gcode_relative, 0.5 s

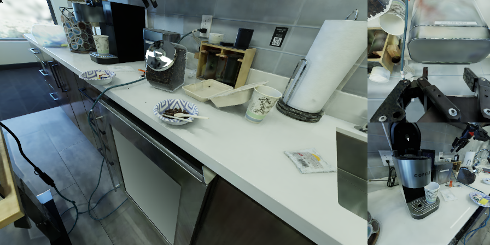R 775 70 326, 62 -3 -78, 5 100 0, 64. Camera 207 -673 282, 64 52 -56, 67 -73 10

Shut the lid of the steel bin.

G91 G1 X-1.5 Y0.1 Z-0.2 A0.0 B0.0 C0.0 S63.7
